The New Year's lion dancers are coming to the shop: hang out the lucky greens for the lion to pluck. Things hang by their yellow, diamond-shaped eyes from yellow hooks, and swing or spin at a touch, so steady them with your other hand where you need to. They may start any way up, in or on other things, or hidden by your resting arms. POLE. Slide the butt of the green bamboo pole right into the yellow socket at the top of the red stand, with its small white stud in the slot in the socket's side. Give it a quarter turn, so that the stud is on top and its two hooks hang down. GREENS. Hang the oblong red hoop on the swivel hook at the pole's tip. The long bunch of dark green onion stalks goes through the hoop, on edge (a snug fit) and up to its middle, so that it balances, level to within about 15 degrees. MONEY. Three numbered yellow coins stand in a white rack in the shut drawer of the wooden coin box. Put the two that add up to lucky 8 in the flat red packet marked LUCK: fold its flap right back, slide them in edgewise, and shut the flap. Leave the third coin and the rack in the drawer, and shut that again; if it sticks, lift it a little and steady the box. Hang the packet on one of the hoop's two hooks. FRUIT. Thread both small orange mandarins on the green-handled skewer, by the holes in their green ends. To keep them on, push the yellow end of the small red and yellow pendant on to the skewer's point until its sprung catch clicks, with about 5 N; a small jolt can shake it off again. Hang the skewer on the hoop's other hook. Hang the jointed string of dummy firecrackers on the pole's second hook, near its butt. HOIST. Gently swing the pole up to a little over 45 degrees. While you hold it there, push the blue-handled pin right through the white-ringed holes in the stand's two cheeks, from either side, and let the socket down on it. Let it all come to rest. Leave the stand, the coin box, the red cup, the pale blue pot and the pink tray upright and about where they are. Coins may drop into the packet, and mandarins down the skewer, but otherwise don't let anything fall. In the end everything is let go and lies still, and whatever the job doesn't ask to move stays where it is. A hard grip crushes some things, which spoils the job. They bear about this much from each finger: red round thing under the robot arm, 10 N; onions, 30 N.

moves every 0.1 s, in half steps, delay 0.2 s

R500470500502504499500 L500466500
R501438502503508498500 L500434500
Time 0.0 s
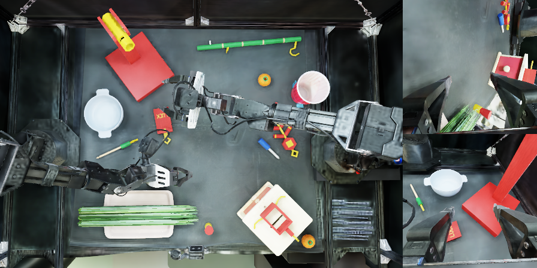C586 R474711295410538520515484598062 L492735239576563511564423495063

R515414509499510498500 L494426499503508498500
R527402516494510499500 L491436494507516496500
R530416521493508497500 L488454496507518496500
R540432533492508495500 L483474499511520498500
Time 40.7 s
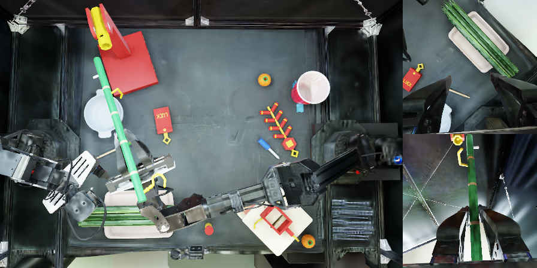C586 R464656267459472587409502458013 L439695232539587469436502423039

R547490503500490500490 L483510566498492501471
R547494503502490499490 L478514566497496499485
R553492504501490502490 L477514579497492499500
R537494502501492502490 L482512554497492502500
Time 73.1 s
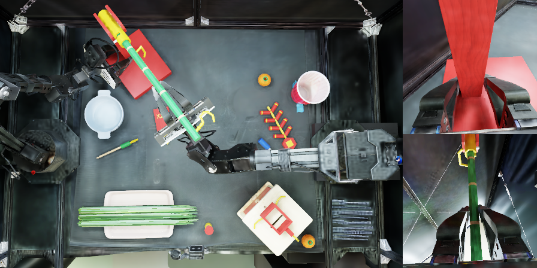C586 R477661292442468575420503440013 L447736335573534559562501422032

L504500491
L504500491
L504498491
L504498491
L504500491
L504500491
L504498491
L504498491
L504500491
R498500504 L504500491
R496502505 L504498491
R494502506 L504498491
R495502508 L504500491
R495504508 L504500491
R498504508 L504498491
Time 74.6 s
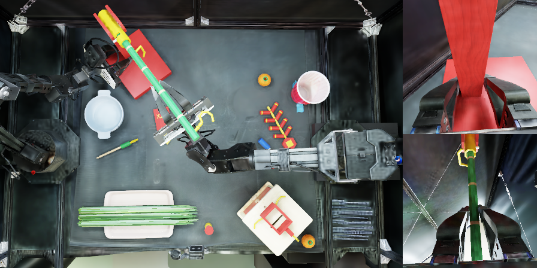C586 R477661292442468575420503440013 L447736335573534559562501422032

R498504508 L504498491
R499504510 L504500491
R498504508 L504500491
R499504510 L504498491
R499504510 L504498491
R499506510 L504500491
R499506510 L504500491
R499506510 L504498491
R499506510 L504498491
R499506510 L504500491
R499506510 L504500491
R500506507489506509490 L504498491
R502502506481510522490 L504498491
R502506506473512529490 L504500491
R503506505473512532490 L504500491
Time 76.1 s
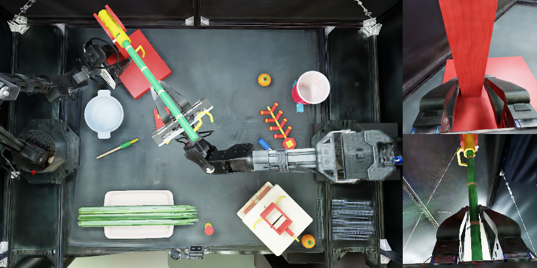C586 R477660292446468578419495441013 L447736335573534559562501422032

R503506505473512532490 L504498491
R500506504470512531490 L504498491
R500506504470512531490 L504500491
R501506502470510531490 L504500491
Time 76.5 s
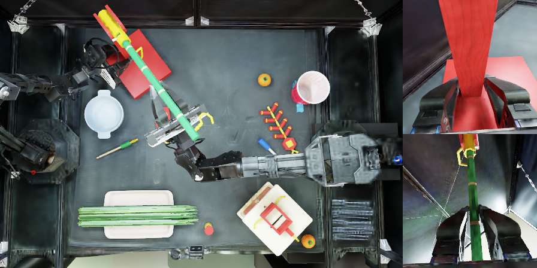C586 R477660293458471586419469450013 L447736335573534559562501422032

R501508502469510529490 L504498491
R498510501467508530490 L504498491
R500508500467508530490 L504500491
R498508501468508532490 L504500491
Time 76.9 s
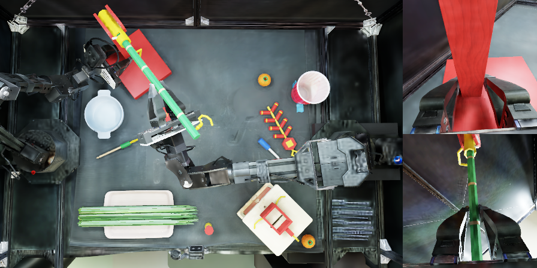C586 R477660293468479593425446462013 L447736335573534559562501422032

R498510501470508531490 L504498491
R497510499470508531490 L504498491
R497508499468506532490 L504500491
R497508499468506532490 L504500491
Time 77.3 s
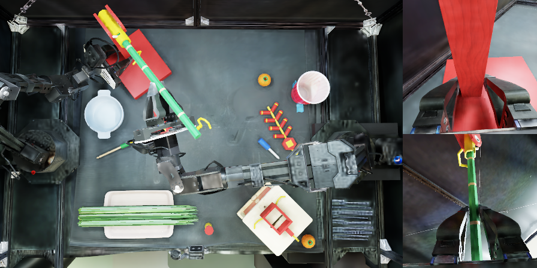C586 R477661293477490597436426477013 L447736335573534559562501422032

R497508499468506532490 L504498491
R497508499471506533490 L504498491
R497506499471506533490 L504500491
R496506498469506534490 L504500491
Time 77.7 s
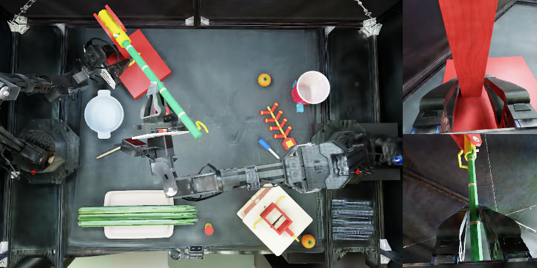C586 R478661293482503598453412494013 L447736335573534559562501422032

R494504499470506536490 L504498491
R496504500470506536490 L504498491
R497504499472506534490 L504500491
R497502499472506534490 L504500491
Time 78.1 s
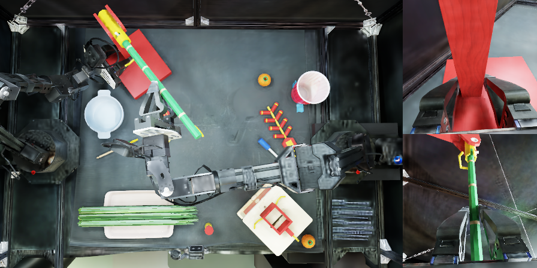C586 R477661293485516597472405512013 L447736335573534559562501422032

R497502499482504521490 L504498491
R494502499492500510490 L504498491
R496504500496500505524 L504500491
R497502499498498504524 L504500491
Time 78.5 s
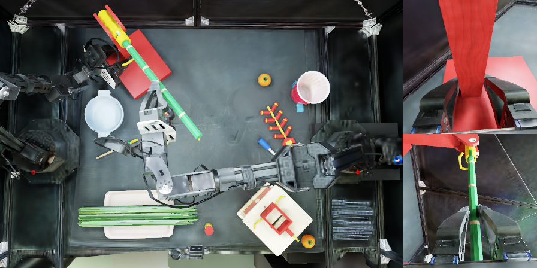C586 R477662293485525596486404523016 L447736335573534559562501422032

R497498499499498503517 L504498491
R497492488 L504498491
R498492482 L503500493
R498492482 L503500493
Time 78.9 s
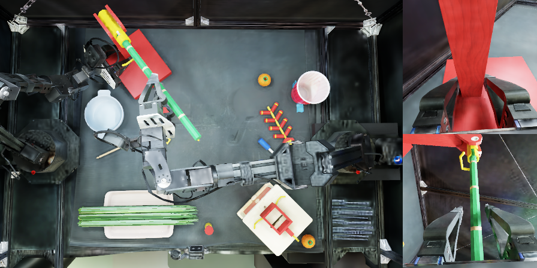C586 R477663295486526596487404524035 L447736335573534559562501422032

R499490487 L503498493
R503490493 L503498493
R503492501 L503500493
R504492502 L503500493
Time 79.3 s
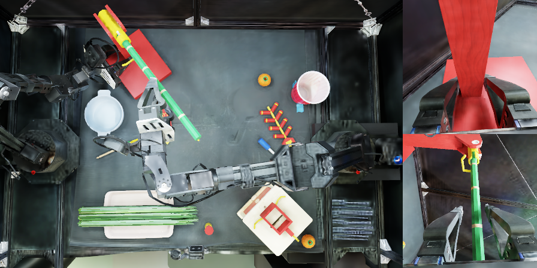C586 R476663293485526595487404524035 L447736335573534559562501422032

R503494501 L503498493
R501496502 L503498493
L503500493
L503500493
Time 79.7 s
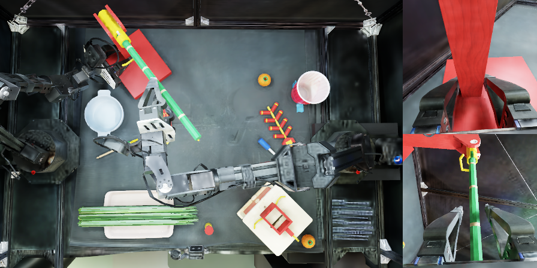C586 R477662293485526595487404524035 L447736335573534559562501422032

L503498493
L503498493
L503500493
L503500493
L503498493
L503498493
L503500493
L503500493
L503498493
L503498493
R505496478 L503500493500500500526
R513488454 L503500493500500500526
R517486430499498498521 L503500493500500500521
